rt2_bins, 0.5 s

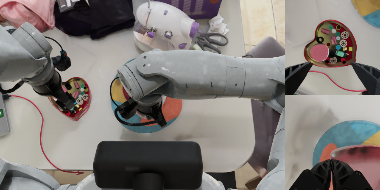R 285 11 41, 0 0 -100, 84 54 0, 2. L 316 268 80, 0 0 -100, -66 -75 0, 78. Camera -7 -17 886, 38 6 -92, 3 -100 -5

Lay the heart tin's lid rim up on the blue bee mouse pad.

0 128 128 116 128 128 128 255 128 128 128 128 128 128 0
